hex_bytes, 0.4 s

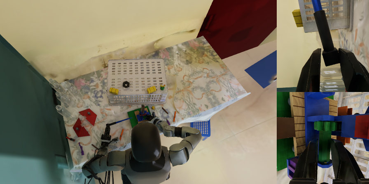R 65 1081 325, -51 67 54, -18 -70 69, 15. L -197 1077 259, 11 0 99, -12 99 2, 23. Camera 1163, 0 90 43, 100 0 0

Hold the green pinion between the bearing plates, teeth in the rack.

8038027FE8187C0803FFF85B8137F27C97DC8C9FFF
